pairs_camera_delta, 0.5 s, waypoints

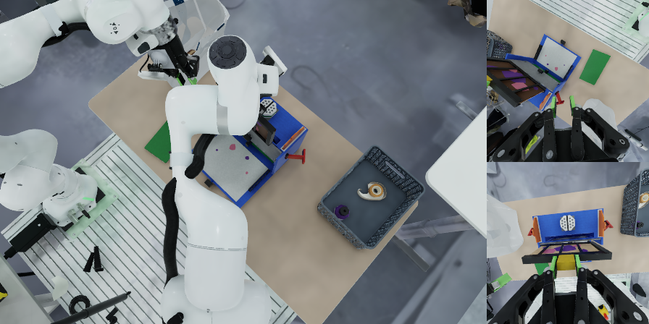R 15 -164 911, 14 7 99, 70 70 -15, 35. L -166 -240 967, 24 50 84, -95 -8 32, 30. Camera 1183, 0 -29 -96

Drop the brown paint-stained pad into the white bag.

R: position x=-35 y=+45 z=-13 rotation rx=+4.9 ry=-2.9 rz=+5.6 grip=-35 | L: position x=-2 y=+4 z=-10 rotation rx=-16.2 ry=-4.9 rz=-7.3 grip=-1
